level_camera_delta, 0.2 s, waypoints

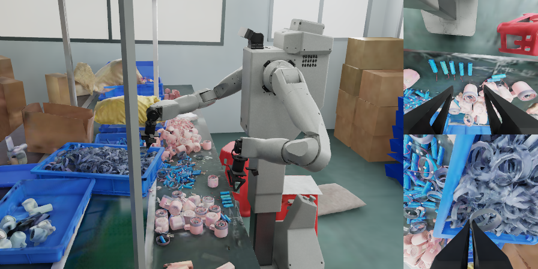R -309 764 1880, -18 98 6, -94 -15 -29, 4. L 157 834 1546, -16 99 -1, 16 1 -99, 59. Camera 947, 0 34 94, 100 0 0

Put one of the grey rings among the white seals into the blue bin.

R473511475502495502496 L500500500500500500501
